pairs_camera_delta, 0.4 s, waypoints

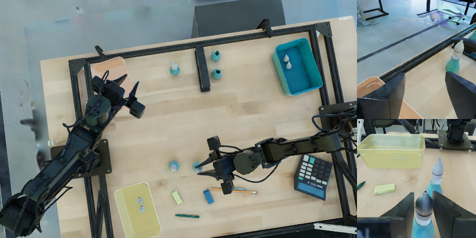R 74 171 900, -89 29 36, -29 -95 5, 18. L -158 -123 880, 48 -75 45, 85 53 -1, 42. Camera 1009, 0 -6 -100

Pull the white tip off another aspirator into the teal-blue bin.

R: position x=+0 y=-1 z=-6 rotation rx=-0.1 ry=-0.2 rz=+0.0 grip=-11 | L: rotation rx=+0.1 ry=+0.1 rz=+0.0 grip=+1
